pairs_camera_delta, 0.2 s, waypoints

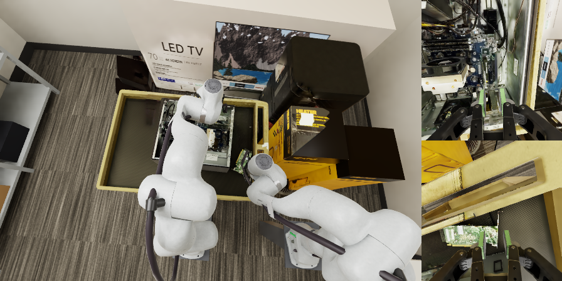R 219 184 1125, 1 29 96, -39 88 -26, 34. L 5 -153 1106, -2 18 98, 10 -98 18, 27. Camera 1218, 0 -30 -95

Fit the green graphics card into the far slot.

R: position x=-9 y=+4 z=+16 rotation rx=-0.1 ry=+0.6 rz=+1.8 grip=+1 | L: position x=+0 y=+1 z=-2 rotation rx=+0.0 ry=+0.2 rz=+0.1 grip=+1
